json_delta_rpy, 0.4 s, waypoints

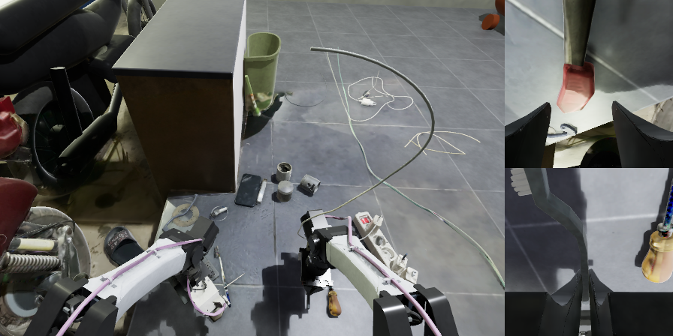R 211 -174 55, 6 2 -100, -11 -99 -2, 5. L 248 172 55, 7 5 -100, -69 72 -1, 57. Camera -44 -3 821, 68 0 -74, 3 -100 3

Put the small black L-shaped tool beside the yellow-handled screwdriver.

{"right": {"position": {"x": -12.0, "y": -7.4, "z": -41.6}, "rotation": {"roll": -1.5, "pitch": 3.6, "yaw": -4.2}, "grip": 0.00}, "left": {"position": {"x": 0.6, "y": 1.5, "z": 1.9}, "rotation": {"roll": 2.6, "pitch": -1.2, "yaw": -4.4}}}
